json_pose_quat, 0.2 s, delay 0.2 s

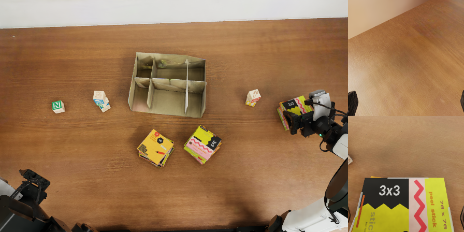R 373 -385 55, 77 27 -58, 32 -95 -2, 100. L 135 429 174, 52 69 -50, 80 -60 0, 100. Camera 32 33 899, 37 -2 -93, -3 -100 1
{"right": {"position": [0.373, -0.385, 0.055], "rotation": [0.083, -0.878, -0.138, -0.451], "gripper": 0.100}, "left": {"position": [0.135, 0.429, 0.174], "rotation": [0.224, -0.774, -0.389, -0.447], "gripper": 0.100}}

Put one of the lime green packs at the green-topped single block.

{"right": {"position": [0.374, -0.384, 0.059], "rotation": [0.080, -0.876, -0.140, -0.454], "gripper": 0.068}, "left": {"position": [0.135, 0.429, 0.175]}}
